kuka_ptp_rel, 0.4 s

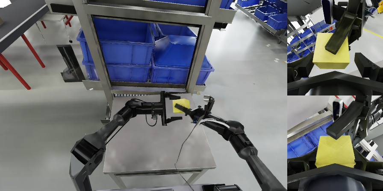R joints 2 63 -48 87 42 -48, 318 -136 277, 70 68 -21, -37 60 71, 57. L joints -34 109 -91 -91 54 -50, 320 -125 271, 2 -100 -8, -88 2 -47, 84. Camera -83 36 814, 67 0 -74, -3 -100 -3

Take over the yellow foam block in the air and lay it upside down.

R: PTP_REL {A1 -0.15, A2 -0.07, A3 0.04, A4 -0.08, A5 0.14, A6 0.08}
R: GRIP(47.5)
L: PTP_REL {A1 7.30, A2 -4.50, A3 4.12, A4 0.39, A5 4.41, A6 0.91}
L: GRIP(84.2)
